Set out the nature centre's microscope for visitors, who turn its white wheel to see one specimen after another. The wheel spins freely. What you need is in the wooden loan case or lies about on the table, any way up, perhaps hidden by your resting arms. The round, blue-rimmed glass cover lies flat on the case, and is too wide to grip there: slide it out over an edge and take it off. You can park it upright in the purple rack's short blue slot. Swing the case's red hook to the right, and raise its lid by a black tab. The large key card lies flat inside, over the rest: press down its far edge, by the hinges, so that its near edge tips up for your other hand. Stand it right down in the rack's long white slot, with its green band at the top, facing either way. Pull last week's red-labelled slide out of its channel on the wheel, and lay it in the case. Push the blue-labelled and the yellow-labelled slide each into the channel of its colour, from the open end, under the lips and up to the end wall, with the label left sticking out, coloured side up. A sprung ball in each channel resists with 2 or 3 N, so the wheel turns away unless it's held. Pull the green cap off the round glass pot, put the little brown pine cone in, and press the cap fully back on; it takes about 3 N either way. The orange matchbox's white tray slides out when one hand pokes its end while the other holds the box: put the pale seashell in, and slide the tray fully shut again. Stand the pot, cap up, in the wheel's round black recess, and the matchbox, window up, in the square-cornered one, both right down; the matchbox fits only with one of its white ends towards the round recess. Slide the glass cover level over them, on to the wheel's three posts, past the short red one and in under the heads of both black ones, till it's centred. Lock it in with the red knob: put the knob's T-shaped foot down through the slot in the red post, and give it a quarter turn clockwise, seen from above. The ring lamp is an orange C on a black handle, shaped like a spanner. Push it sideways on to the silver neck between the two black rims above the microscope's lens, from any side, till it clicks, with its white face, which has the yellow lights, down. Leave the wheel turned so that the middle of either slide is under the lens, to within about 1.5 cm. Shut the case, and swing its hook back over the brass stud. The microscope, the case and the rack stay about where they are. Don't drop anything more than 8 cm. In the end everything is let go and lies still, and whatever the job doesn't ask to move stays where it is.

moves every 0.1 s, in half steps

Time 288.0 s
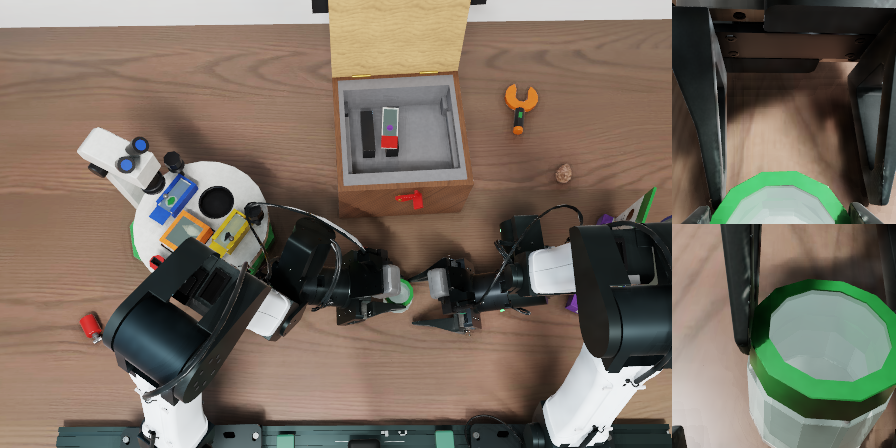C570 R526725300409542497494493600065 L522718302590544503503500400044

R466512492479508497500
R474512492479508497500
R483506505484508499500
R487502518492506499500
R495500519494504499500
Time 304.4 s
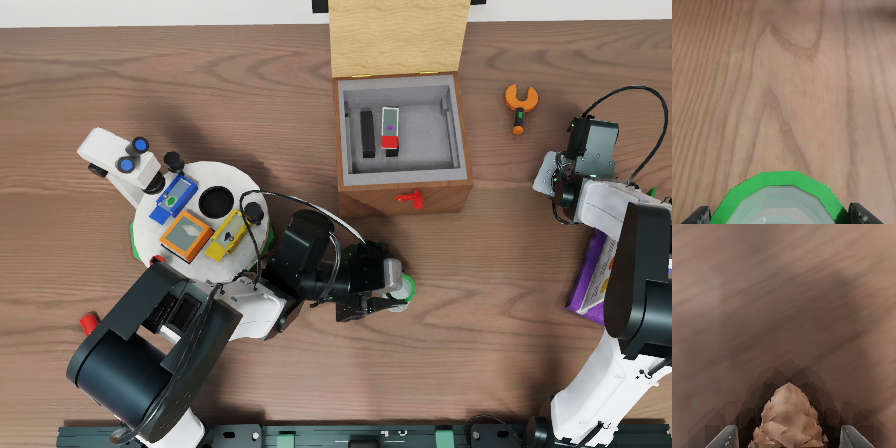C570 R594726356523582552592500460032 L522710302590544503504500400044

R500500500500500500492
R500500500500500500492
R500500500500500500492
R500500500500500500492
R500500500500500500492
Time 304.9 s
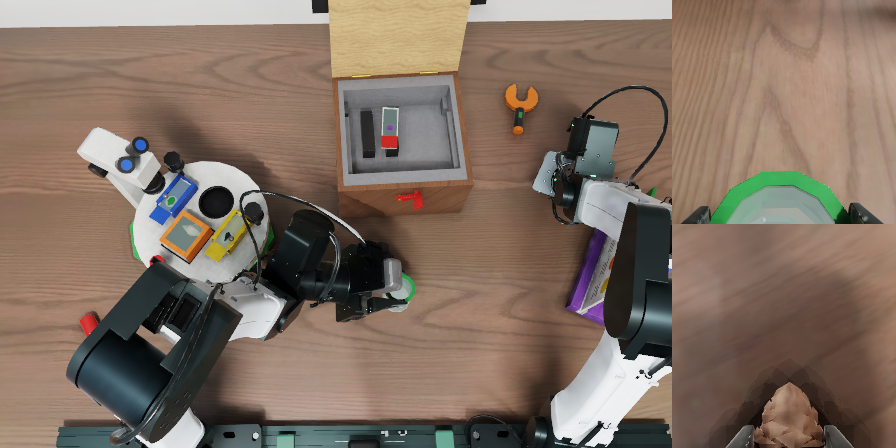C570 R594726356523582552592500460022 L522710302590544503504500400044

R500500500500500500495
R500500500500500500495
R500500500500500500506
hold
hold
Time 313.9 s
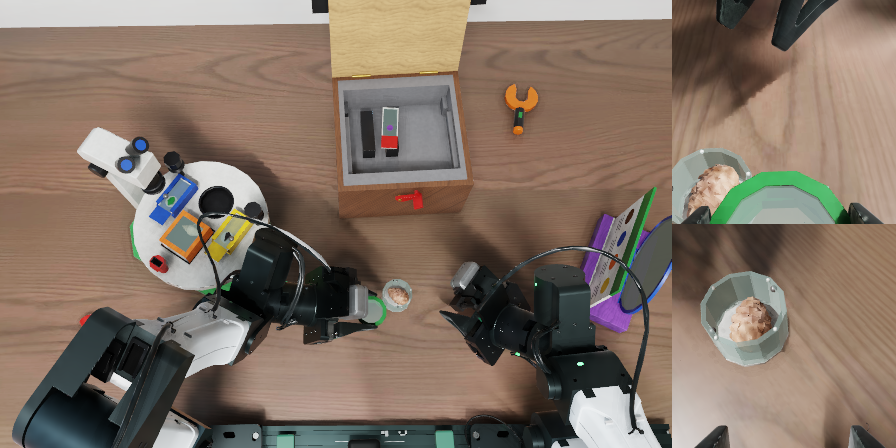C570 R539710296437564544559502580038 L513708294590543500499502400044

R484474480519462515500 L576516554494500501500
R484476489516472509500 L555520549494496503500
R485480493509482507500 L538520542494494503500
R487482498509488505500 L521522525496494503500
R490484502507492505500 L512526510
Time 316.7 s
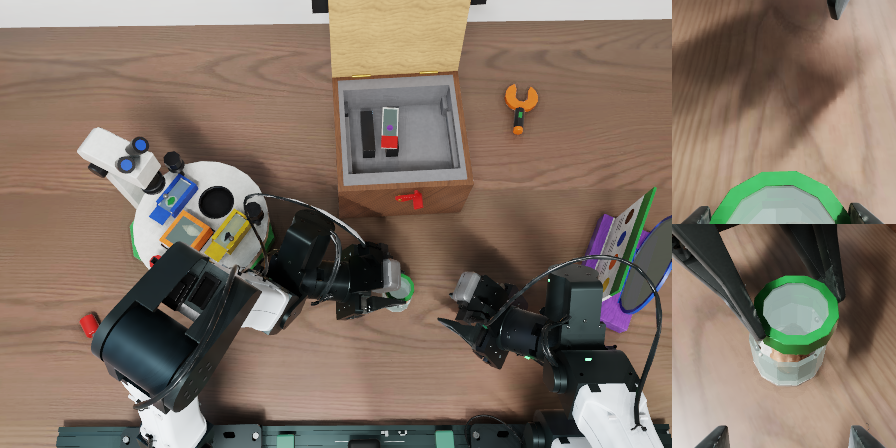C570 R537707294428558539547500588038 L522716303590543502502501400044

L491520485495500505500
L494512491
L494510491
L495508493
L495506493
L495506493
L495506493
L495506493
L495506493
L495506493
L495506495
L495504495
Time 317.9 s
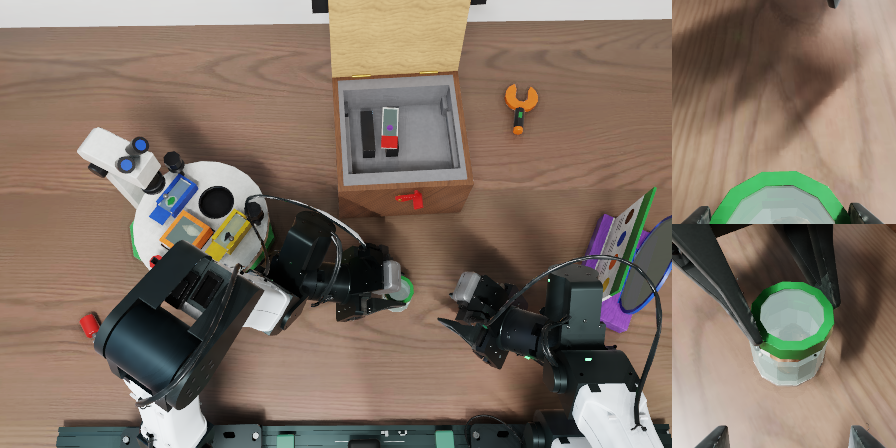C570 R537707294428558539547500588038 L522717303589545501502499400044

L495504495
hold
hold
hold
L498502498
L498504498
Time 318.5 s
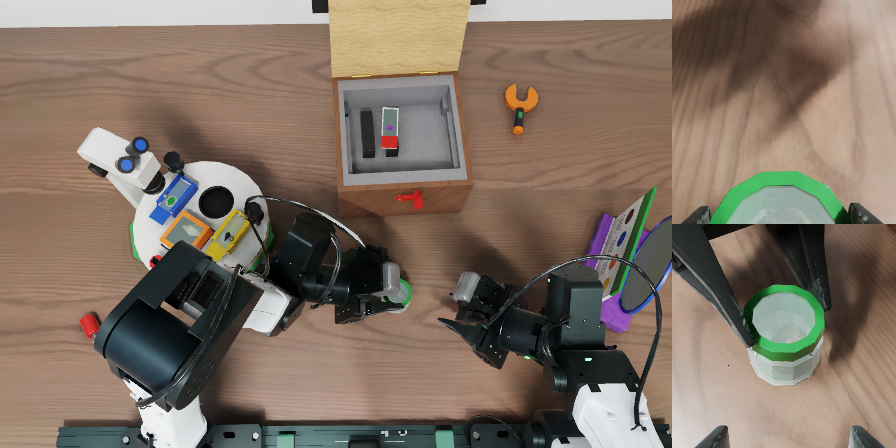C570 R537707294428558539547499588038 L522717302589545501502498400044

L498510498498498502500
L496514499497496505500
L494520499495496507500
L494526499493496509500
L494524499493496507500
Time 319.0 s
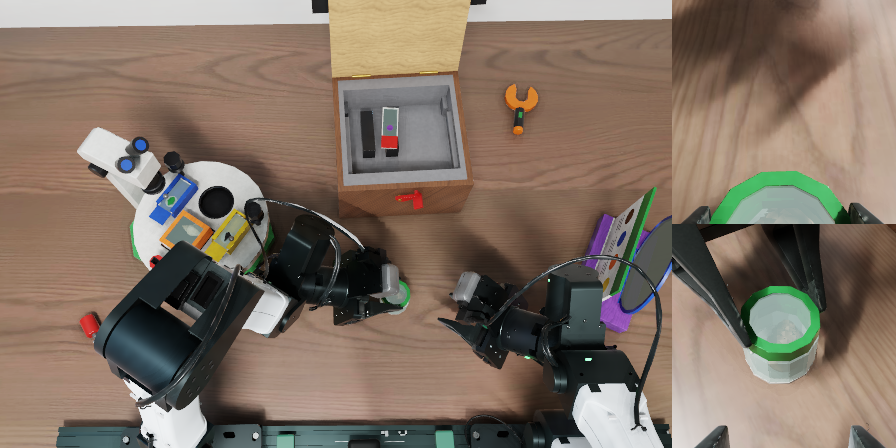C570 R537707294428558539547499588038 L521718302589546502503498400044

L494526499493496507500
L494526499493496507500
L493528497493496507500
L493528497493496507500
L493528497493496507500
L493528497493496507500
L493528497493496507500
L493526497493496507500
L493526495491496508500
L493526495493496507500
L493526495493496507500
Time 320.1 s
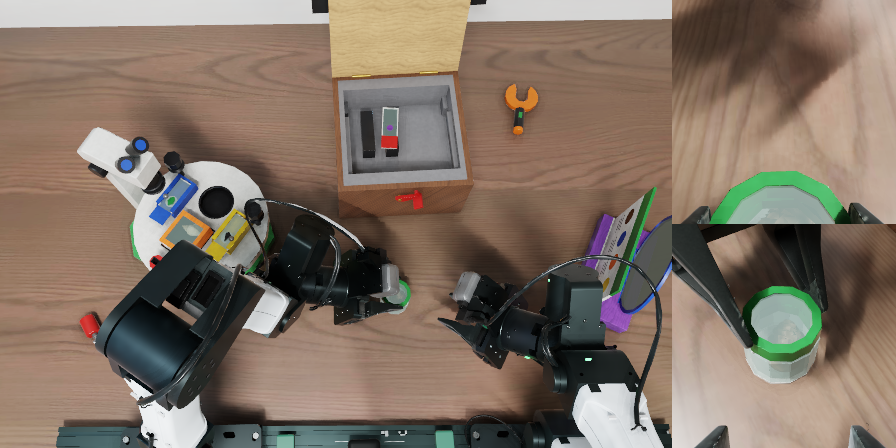C570 R537707294428558539547499588038 L521718302589546502503499400044

L493526495491496508500
L493526495491496508500
L493526495491496508500
L493526495491496508500
L493526495491496508500
L495514497495498505500
L500502498498498502500
L508478511504500497500
L516458520509502492500
L516440520511502492500
L514426520511500492500
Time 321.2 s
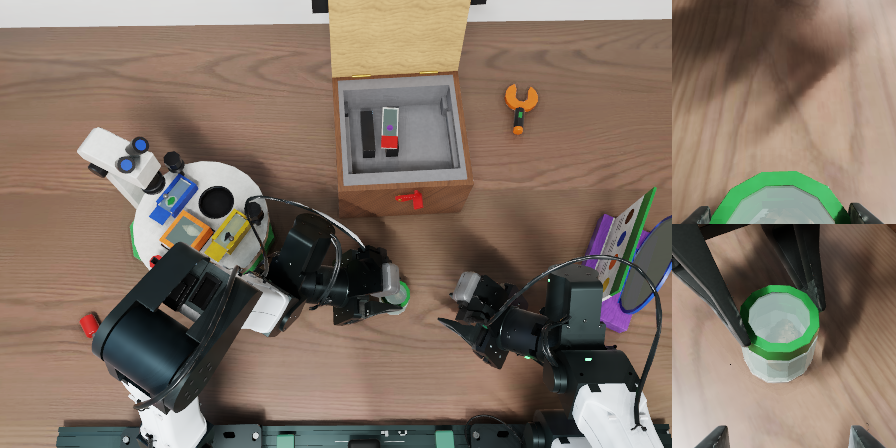C570 R537707294428558539547499588038 L521718302588548501503496400044

L516416522514500489500
L518410523516502487500
L513438514510502490500
L507462505505502493500
L509468505505502493500
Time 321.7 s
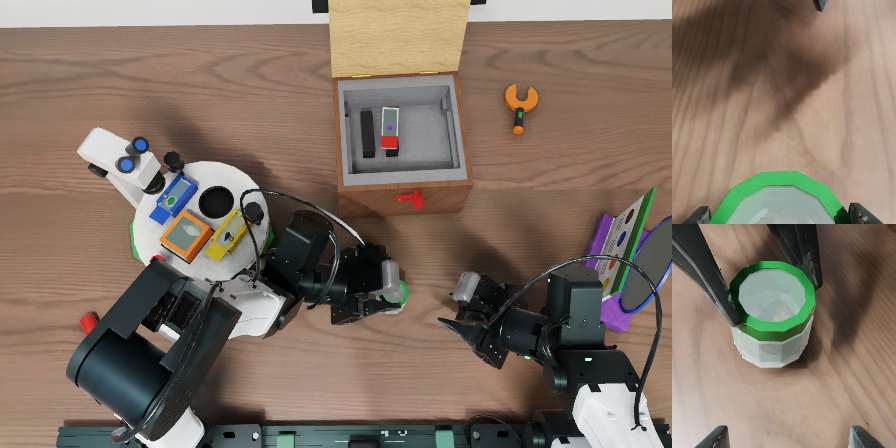C570 R537707294428558539547499588038 L520714301587549502505496400044

L509466507507504493500
L511464506507504491500
L512462508508504490500
L514460510508504490500
L514460510510504490500
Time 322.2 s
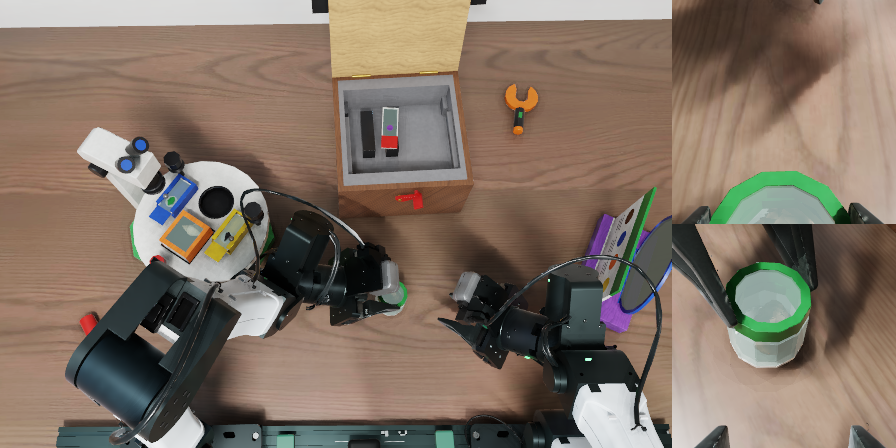C570 R537707294428558539547499588038 L520714301587550502505495400044

L512464508508504490500
L512470508507504491500
L511478506505504493500
L509484505503502495500
L505490503
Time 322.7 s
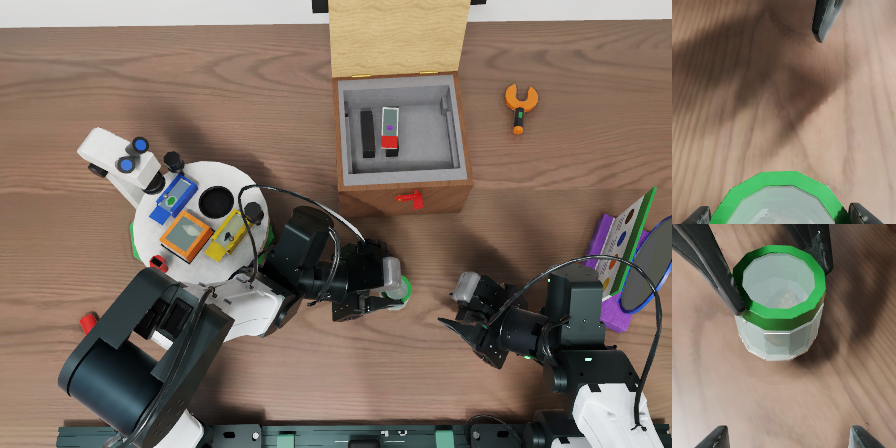C570 R537707294428558539547499588038 L521711302588547502504498400044

L502494500
hold
hold
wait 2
R515492504502508498500 L483500505496490503500
R530482507504518497500 L463502508495480505500
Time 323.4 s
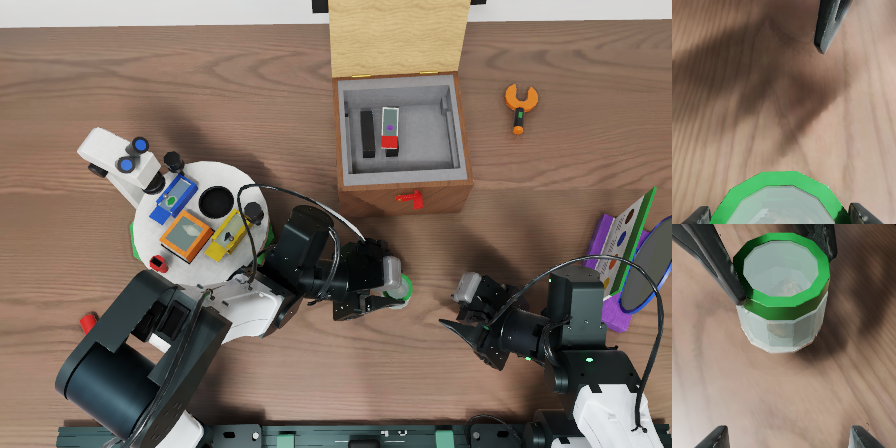C570 R537707293429558539548501588038 L521709302589546502503499400044

R561470512501538496500 L437476525493462505500
R587462511499554494500 L414462541489446508500
R603456509497566494500 L402426566493434507500
R609454508499572492500 L400404580497430505500
R610454503497574492500 L394402577497428505500
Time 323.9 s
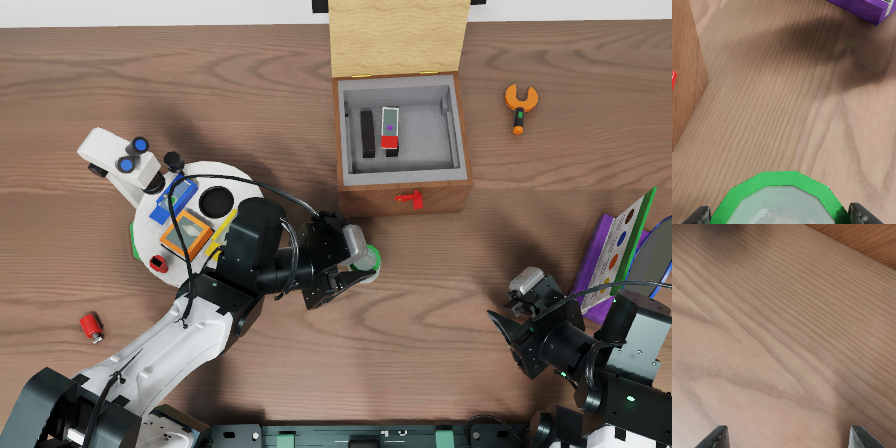C570 R554700293450562561577501563038 L509694309585546526530498405044

R609456497495574493500 L392398580497426505500
R608458492493574493500 L385402577497424505500
R607460488493576493500 L381404575497424505500
R607468486493576495495 L374420572497422505500
R606474482492578499495 L372430569497422505500
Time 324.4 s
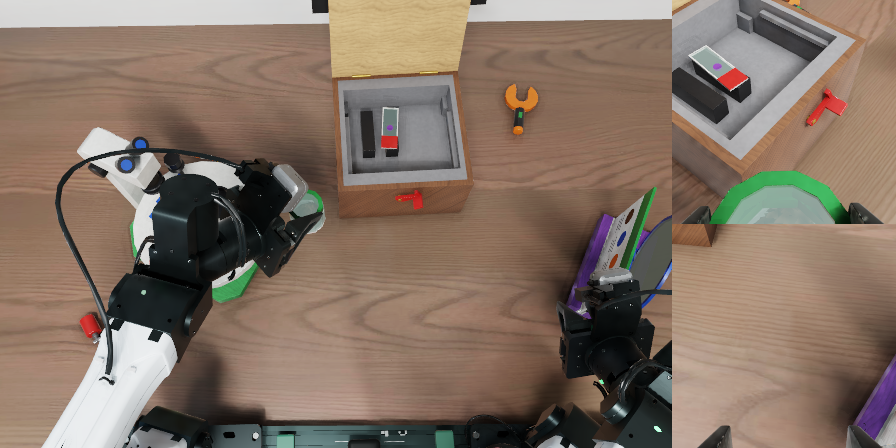C570 R578690291493566575599498511035 L487669322564547561570498429044

R606484480488578502500 L373454563494424503500
R604490478489578504500 L374470556494426503500
R596498481489572506500 L382512545489430506500
R586504481491566506500 L386544534485432507500
R564504485492550503500 L390572531485434507500
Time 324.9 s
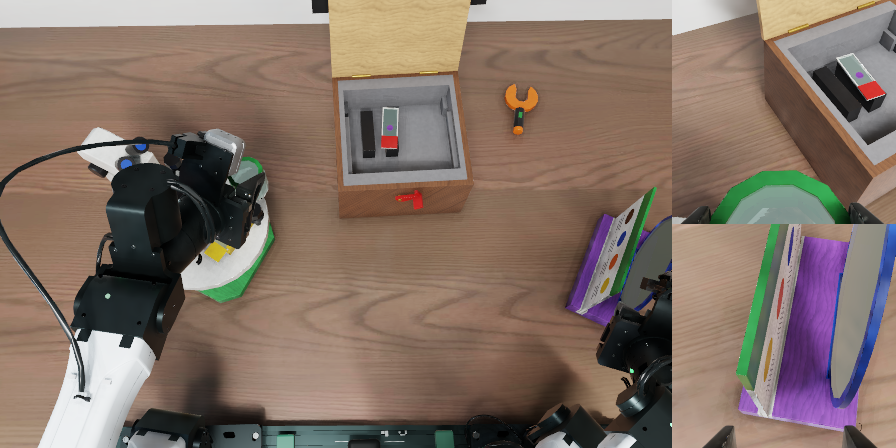C570 R595688289523570568595499468034 L468664330536548580592498460044

R549502488494538503500 L387596528483434507500
R533500492496526501500 L394616522483436505500
R522498496498516500500 L400622519485438505500
R514498498500510498500 L422610509487452504500
R510496500502506498500 L440598502489464504500
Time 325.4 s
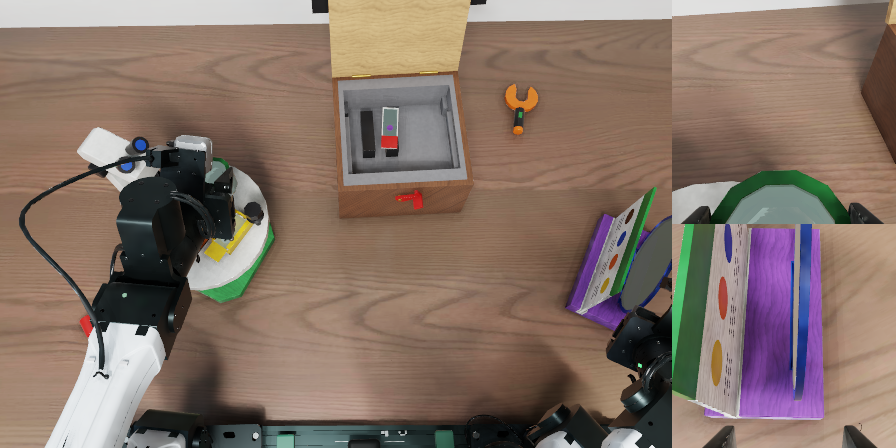C570 R600689287531572562590499457034 L456676335513547587599497487044

R508496501 L457578497490476504500
R506498501 L467568496489482504500
R504498499 L470560493489484504500
L470556493489486504500
L472552491487486504500
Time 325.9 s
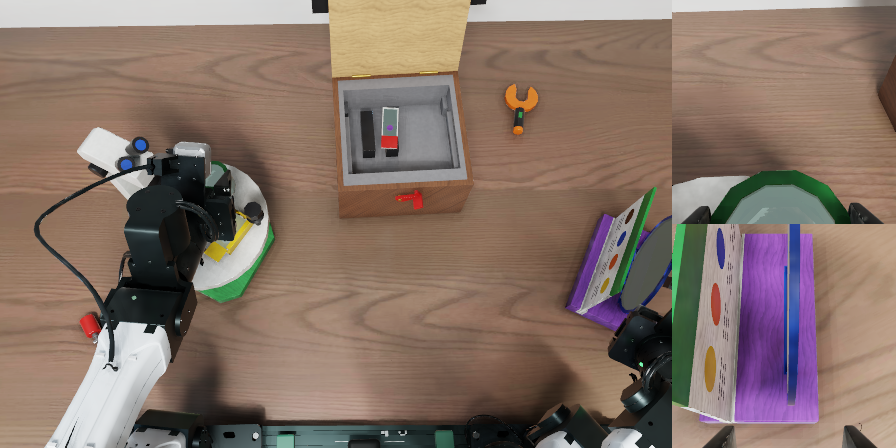C570 R600689287532571562589499455034 L454680336510545589599497491044

L472550491487488504500
L472548493487488506500
L472548493487488506500
L472548493487488506500
L476538492490488504500
